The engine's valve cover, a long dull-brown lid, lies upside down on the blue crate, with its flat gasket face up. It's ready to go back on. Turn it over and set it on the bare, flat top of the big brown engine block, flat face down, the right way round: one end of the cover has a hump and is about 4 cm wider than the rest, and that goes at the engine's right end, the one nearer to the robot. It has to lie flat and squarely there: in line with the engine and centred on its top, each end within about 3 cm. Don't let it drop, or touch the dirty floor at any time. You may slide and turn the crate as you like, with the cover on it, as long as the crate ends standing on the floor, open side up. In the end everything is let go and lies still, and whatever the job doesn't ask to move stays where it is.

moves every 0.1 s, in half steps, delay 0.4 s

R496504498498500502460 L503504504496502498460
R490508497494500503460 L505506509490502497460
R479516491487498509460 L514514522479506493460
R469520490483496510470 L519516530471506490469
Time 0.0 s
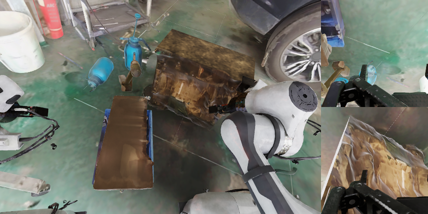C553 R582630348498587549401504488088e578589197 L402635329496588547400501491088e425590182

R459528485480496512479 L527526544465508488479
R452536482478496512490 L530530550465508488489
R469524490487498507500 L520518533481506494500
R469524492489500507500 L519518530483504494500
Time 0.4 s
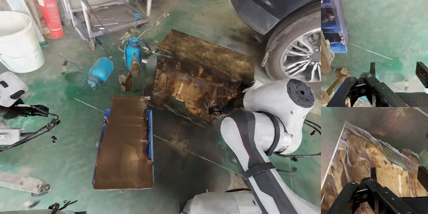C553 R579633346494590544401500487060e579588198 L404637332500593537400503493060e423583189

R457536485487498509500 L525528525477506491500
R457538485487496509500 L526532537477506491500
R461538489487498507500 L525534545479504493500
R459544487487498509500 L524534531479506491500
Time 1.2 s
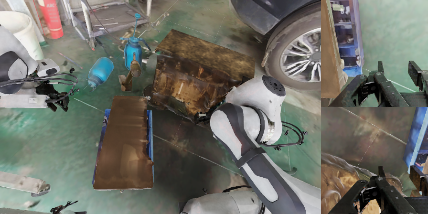C553 R563647340481596522402484485044e584581205 L414651346514599501401514499043e418564228

R457550489487498509500 L524542539477506491500
R457552487487498509500 L528542540477506491500
R457550489487498509500 L528542540477506491500
R459552489487498509500 L526542537477506491500
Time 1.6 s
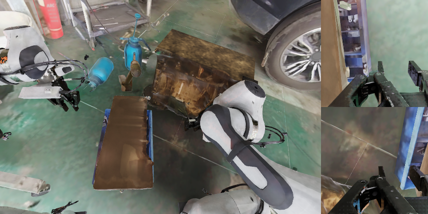C553 R554658337475596512404477486044e586577211 L420661354519597483402520500043e420563250

R457552487487498509500 L526540539475506493500
R459552487487498509500 L526540537477506493500
R457550489487498509500 L528544536477506491500
R457552491487498509500 L527542529477504491500
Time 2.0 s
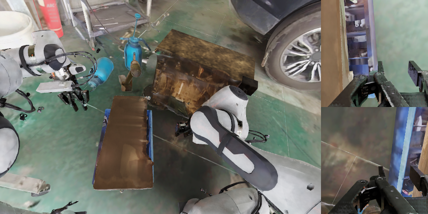C553 R545668334469595501406470487044e587572220 L426671361524591466403526500043e423568272

R457550493487498509500 L525540527477504491500
R460546495487496509500 L525538523477506491500
R464538498487496509500 L524532515477506491500
R470534498489498509500 L519526512481504494500
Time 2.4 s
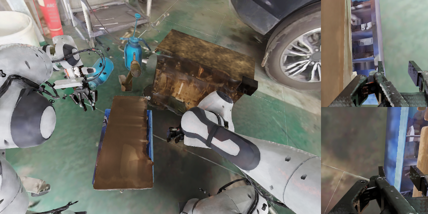C553 R536679330464593491408463489044e587567231 L432680368527582450405531499043e426579292

R478524499493500507500 L513516512486502496500
R484518498493500505500 L511510507489504495500
R484516498491498505500 L512510503487504494500
R484518500491498505500 L510516503488502497500
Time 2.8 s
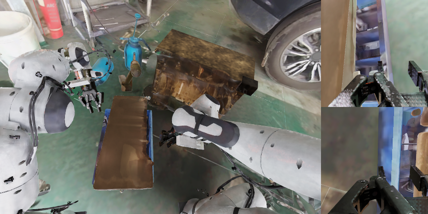C553 R529688329460590482410458491044e585563245 L436688371529572437406535497043e427591306

R488514503494500503500 L508512503490502497500
R490510499496500503500 L506504503492502497500
R492506499 L506502503494500497500
R492510499496498503500 L506508503492500497500
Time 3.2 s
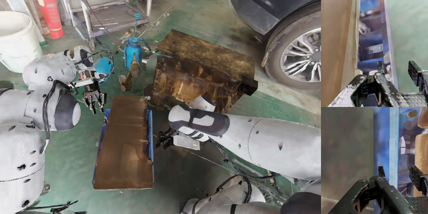C553 R525693328456587476412453493044e582562254 L439692372529563429408538496043e426602313

R490510499496498503500 L506508501492502497500
R490508501 L506508503494502497500
R496504502 L504502502
L500496502
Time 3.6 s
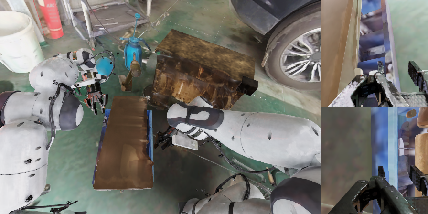C553 R523695328454585473413451494044e579562258 L440694372530559425408540495043e426608316

L500496502
hold
hold
hold
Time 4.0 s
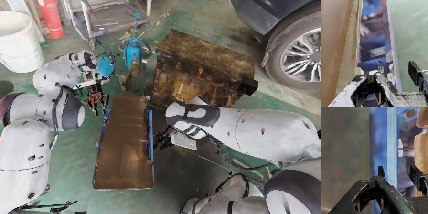C553 R522696328454584472414450494044e578562261 L441695372530556423409541494043e426612318

hold
hold
hold
hold
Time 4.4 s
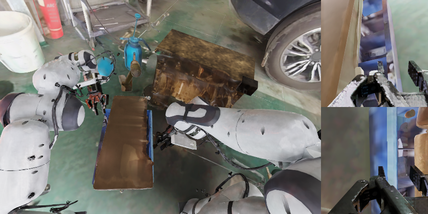C553 R522696328453584472414450494044e578562262 L441695372530556423409541494043e426612318

R488518499 L509522493
R480530496 L516540488
R480530498 L516540488
R484522498 L511528493
R486518498 L508520497
R486522496 L511524495
R488518497 L511522495
R490510499 L506516499
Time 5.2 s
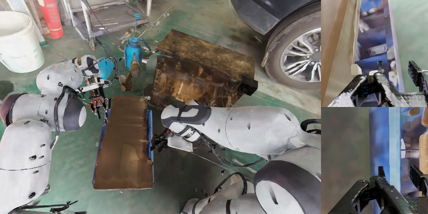C553 R519702327454584472413450494044e575562266 L444701370530556423409541494043e427613319

R494506499 L502508498
R494508499 L502510498
R492510499 L504512498
R492512499 L506516499
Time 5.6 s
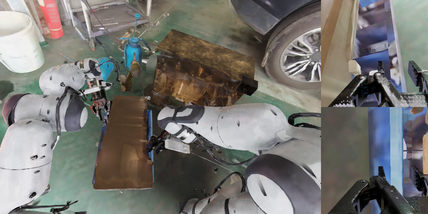C553 R517705326453584472414450494044e572563269 L446705370530556423409541494043e427613319

R492510499 L506514497
R494504501 L504508498
hold
hold
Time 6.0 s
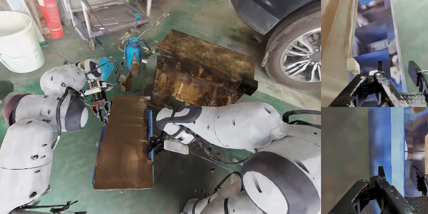C553 R516707326453584472414450494044e571563271 L446707369530556423409541494043e428614319

hold
R498500500498500500460 L500502500500500500460
R498500500498500500460 L500502498500500500460
R500500500498500500460 L500502498500500500460
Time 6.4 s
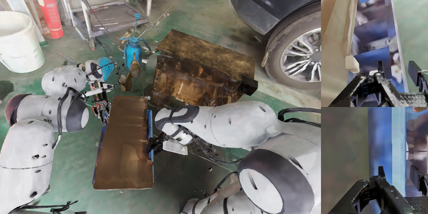C553 R515709326453584472414450494044e570563272 L447709369530556423409541494043e428614319

R500500500500500500469 L500502500500500500469
R502500498500500500479 L500500500500500500479
R504504498500500500484 L498500500500502500483
R504502498500500500484 L498500500500502500483
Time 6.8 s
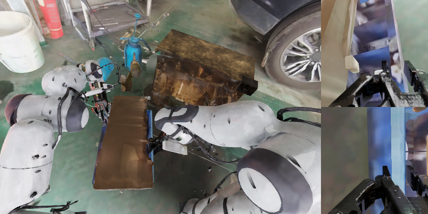C553 R515709326453584471414450495026e570564272 L447709369530556423409541494026e428614319

R504502498500500500484 L498500500500500500483
R504502498
R504502498
R504504498
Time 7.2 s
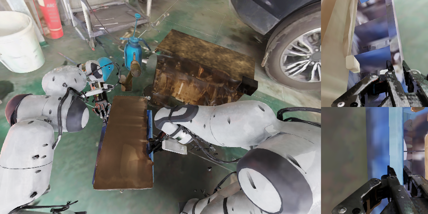C553 R514708326453583471414450495016e569564272 L447709369530556423409541494016e428614319

R504502498
R504502498
R504504498
R504502498
R504502498
R502496500 L495496495
R500490502500496500490 L489490493500496500490
R493488505500490500490 L476488481500490500490
R489486511500486500490 L461484469500488500490
R482488514498482502490 L449486456498482500490
R480490514498476502490 L446490449498480500490
R487494509498484502490 L464492463500488500490
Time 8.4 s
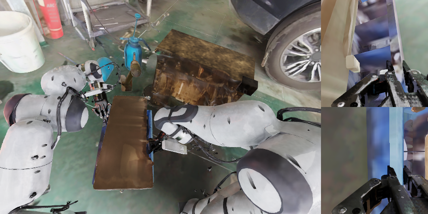C553 R514708326454584470413450493016e569564273 L447709369532556424409541492016e427612318

R485496510500486500490 L465494460500488502490
R500500500500500500490 L500500500500500500490
R500500500500500500490 L500500500500500500490
R511500493 L512500516
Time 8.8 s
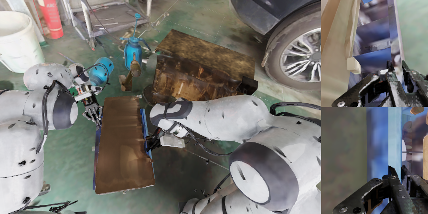C553 R511707329459584464415450481013e567565276 L438708362543556429411541479015e423603314

R520500488 L512500516
R520500488 L512502516
R518500488 L510502513
R516502488 L509502513
